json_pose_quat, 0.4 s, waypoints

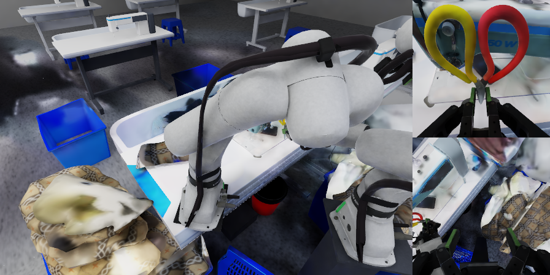R 348 -335 377, 45 0 -89, 0 -100 0, 86. L 347 -37 107, 64 58 -51, 71 -70 10, 17. Camera -525 168 739, 75 15 -64, 20 -98 0
{"right": {"position": [0.348, -0.335, 0.377], "rotation": [0.000, -0.972, 0.002, -0.233], "gripper": 0.086}, "left": {"position": [0.347, -0.037, 0.107], "rotation": [0.153, -0.791, -0.359, -0.472], "gripper": 0.017}}

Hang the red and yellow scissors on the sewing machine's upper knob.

{"left": {"position": [0.355, -0.033, 0.113], "rotation": [0.154, -0.776, -0.363, -0.493], "gripper": 0.000}}
